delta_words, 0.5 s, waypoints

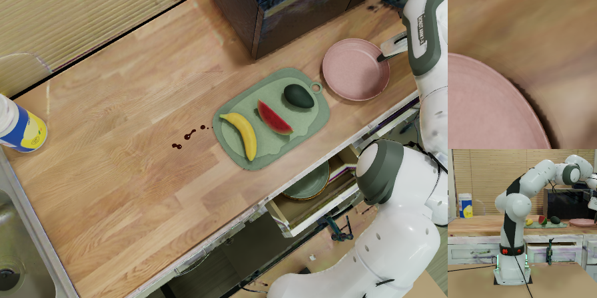R 468 968 530, -34 94 4, 87 30 39, 8. Camera 991, 0 97 25, 100 0 0

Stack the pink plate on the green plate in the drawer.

R left 2 up 83 near 12 tipnear 1 cw 1 tipright 2 close 8
